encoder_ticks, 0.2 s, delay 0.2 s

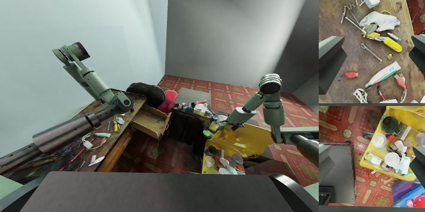R joints 133 -50 -86 -114 73 142 50, 436 -444 105, 3 1 -100, 0 -100 -1, 75. L joints -1 116 -141 -100 78 138 85, 555 379 199, 14 -10 -98, -59 -81 0, 63. Torso joints 597. Base. Camera 103 -3 630, 73 1 -69, 1 -100 0
3558,1477,1073,755,2883,3664,2616,75,2032,3362,444,911,2932,3618,3010,63,597,0,0,2048

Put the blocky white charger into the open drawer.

3558,1477,1073,755,2883,3664,2616,75,2108,3362,486,1041,2770,3601,3127,55,597,0,0,2048
